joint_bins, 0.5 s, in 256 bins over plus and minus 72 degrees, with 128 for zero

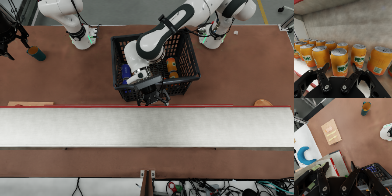R joints 11 -33 -9 -125 -9 106 117, 441 -546 485, 24 -6 -97, -89 38 -24, 81. L joints -44 39 -9 -75 87 108 -110, 686 57 354, 89 37 -28, 38 -92 -1, 88. Camera 830 11 1019, -32 -1 -95, 0 100 -1

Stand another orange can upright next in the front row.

128 128 128 128 128 128 128 231 123 111 119 112 111 117 134 250
